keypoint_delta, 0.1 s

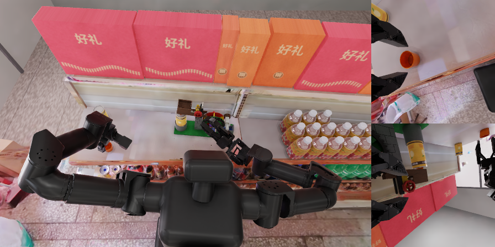R 105 899 570, -72 -23 66, 28 -96 -3, 52. L -406 1025 503, -27 95 13, -42 1 -91, 60. Camera 1088, 1 85 53, 100 -1 0

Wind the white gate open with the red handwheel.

R499500505496507497497497498 L500500500498500496502500504
